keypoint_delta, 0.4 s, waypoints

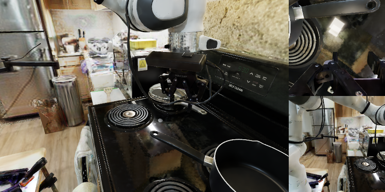R 113 248 431, 4 100 -2, -83 5 56, 54. Camera 477, 0 44 90, 100 0 0

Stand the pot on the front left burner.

R592510392478505501500497514
